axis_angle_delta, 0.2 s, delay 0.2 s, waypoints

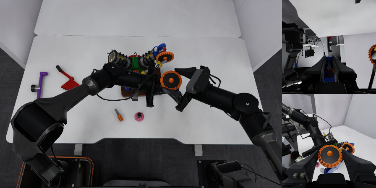R 278 -106 303, 53 76 -36, 84 -54 9, 71. L 283 -104 230, -2 -92 -40, 100 -5 7, 20. Camera -1 3 849, 39 -1 -92, 1 -100 2

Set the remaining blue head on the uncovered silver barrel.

right position: 0.0 0.0 -0.2; rotation: -0.08 -0.04 1.00 0.4; gripper: 3.1
left position: 0.0 0.0 0.0; rotation: 0.64 -0.05 0.76 0.4; gripper: 0.0
